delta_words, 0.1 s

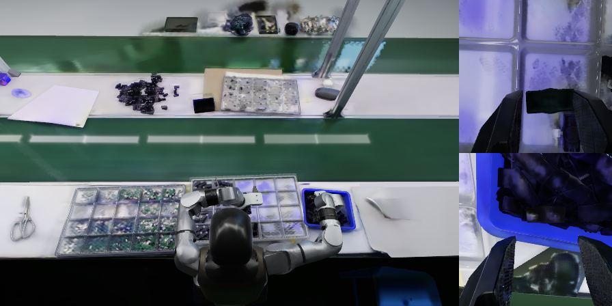R 393 1022 334, -1 100 -2, 99 1 12, 41. L 101 1023 376, 43 90 3, 7 0 -100, 32. Camera 1086, 1 84 54, 100 -1 0

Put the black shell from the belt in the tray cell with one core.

R tipaway 0 close 1 L right 3 down 3 near 12 tipnear 1 cw 3 tipleft 1 close 32
